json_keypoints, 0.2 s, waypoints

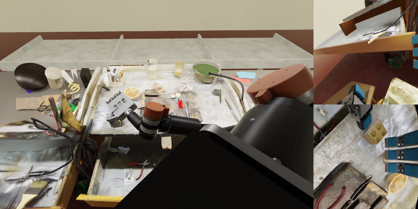R 633 -276 46, 0 -24 -97, -79 59 -15, 50, tips -100 -59 140, -107 -123 141, -81 -139 137, -54 -156 134. L 446 435 -153, 88 27 -40, 27 -96 -7, 144, tips -104 36 147, -157 205 127, -127 221 126, -94 234 127. Base. Head -44 45. Camera 110 -45 673, 51 -50 -70, -70 -71 -1
{"right": {"points": [632.0, -248.0, 162.2, 660.3, -297.2, 50.8, 604.8, -255.8, 40.4], "thumb": [-99.9, -59.0, 139.9], "index": [-107.5, -123.4, 140.6], "middle": [-80.7, -139.3, 137.2], "ring": [-54.5, -156.1, 134.3]}, "left": {"points": [340.3, 402.6, -105.8, 467.6, 356.2, -158.6, 423.6, 514.1, -147.8], "thumb": [-104.3, 36.0, 146.9], "index": [-157.1, 204.8, 127.0], "middle": [-126.8, 221.5, 126.2], "ring": [-94.3, 234.0, 126.9]}, "base": [0.0, 0.0, 0.000], "head": [-0.773, 0.786]}

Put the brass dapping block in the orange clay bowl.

{"right": {"points": [632.3, -248.7, 158.2, 661.9, -299.4, 47.4, 604.1, -256.5, 36.3], "thumb": [-99.5, -59.0, 139.9], "middle": [-80.7, -139.4, 137.2], "ring": [-54.1, -155.4, 134.1]}, "left": {"points": [340.3, 402.5, -105.5, 467.6, 356.1, -158.4, 423.3, 514.2, -147.6], "thumb": [-104.4, 35.6, 147.0], "ring": [-94.5, 234.3, 126.7]}, "head": [-0.771, 0.785]}
